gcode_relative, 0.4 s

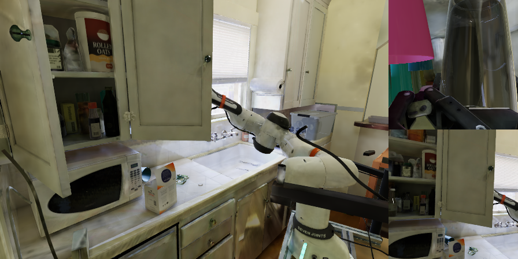R 776 53 479, 53 76 -37, -79 60 11, 80. Camera 1 806 632, 53 -81 -24, -84 -55 0

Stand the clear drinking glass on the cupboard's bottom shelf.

G91 G1 X33.8 Y9.5 Z-5.4 A-2.2 B-1.5 C-2.6 S39.7
